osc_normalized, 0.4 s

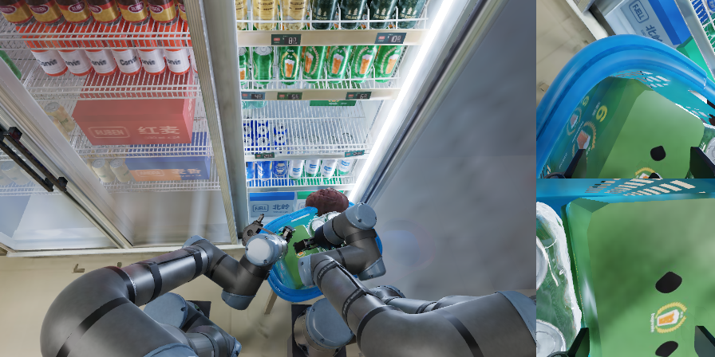R 260 -181 -66, 4 37 -93, -38 86 33, 87. L 245 -95 -28, 36 -22 -91, 75 -51 42, 87. Camera -135 -36 984, 54 0 -84, 3 -100 2

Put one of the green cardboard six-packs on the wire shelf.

[0.027, -0.059, 0.006, 0.010, -0.030, -0.001, -1.00, -0.009, -0.038, -0.020, -0.011, -0.029, -0.183, -0.99]
